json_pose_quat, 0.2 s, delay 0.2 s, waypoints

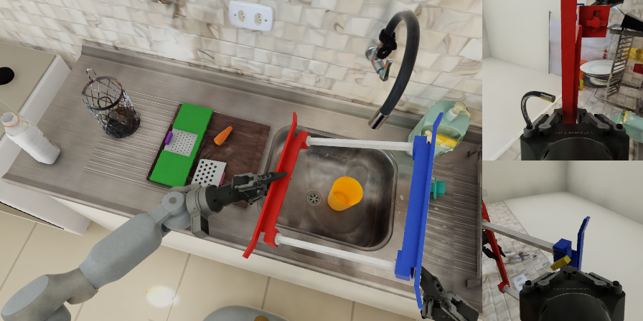R 310 -189 436, 50 72 48, -2 -54 84, 0. L 453 77 348, 37 -83 42, -6 -48 -88, 22. Camera 173 102 1025, 40 11 -91, 27 -96 0
{"right": {"position": [0.310, -0.189, 0.436], "rotation": [0.132, 0.222, 0.461, 0.849], "gripper": 0.000}, "left": {"position": [0.453, 0.077, 0.348], "rotation": [0.070, -0.178, 0.507, -0.841], "gripper": 0.022}}

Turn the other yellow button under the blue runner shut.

{"right": {"position": [0.296, -0.173, 0.429], "rotation": [0.132, 0.222, 0.460, 0.850]}, "left": {"position": [0.454, 0.077, 0.348], "rotation": [0.069, -0.179, 0.506, -0.841], "gripper": 0.000}}
